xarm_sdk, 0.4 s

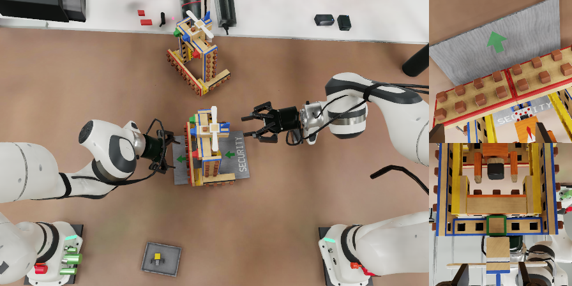R 357 -139 299, -10 96 -26, -99 -10 0, 55. L 301 99 154, 6 -60 -79, 97 -16 20, 90. Camera -12 -4 1117, 35 -4 -93, 0 -100 4
right.set_servo_cartesian([357.1, -139.4, 299.1, -179.3, 74.9, -83.3])
right.set_gripper_position(519)
left.set_servo_cartesian([300.8, 99.4, 154.1, 165.7, 34.9, 72.2])
left.set_gripper_position(849)

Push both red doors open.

right.set_servo_cartesian([357.1, -139.5, 299.0, -179.5, 74.9, -83.5])
right.set_gripper_position(524)
left.set_servo_cartesian([335.2, 43.3, 134.8, 180.3, 40.2, 96.7])
